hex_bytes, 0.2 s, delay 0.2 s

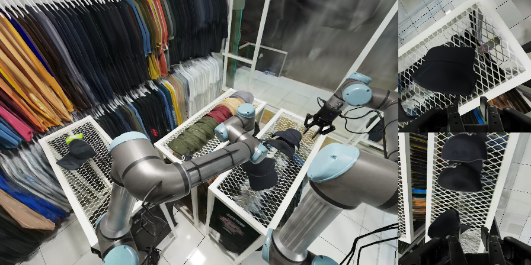R 557 654 604, -30 95 -12, 83 19 -52, 41. L 245 764 571, 17 99 1, -95 17 -28, 40. Camera 955, -1 72 69, 100 2 0

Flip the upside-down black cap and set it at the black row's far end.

8008008008008008008A97FE7F98057FD80D8088BB
